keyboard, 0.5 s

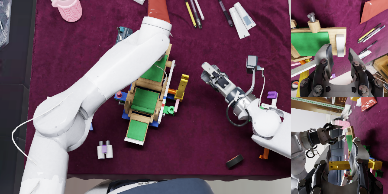R 182 1120 366, -63 15 76, 26 97 2, 42. L 41 1165 460, 9 94 32, 25 -33 91, 33. Camera 1326, 0 97 24, 100 0 0

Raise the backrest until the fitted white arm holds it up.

L> d1 f10 w4 x1
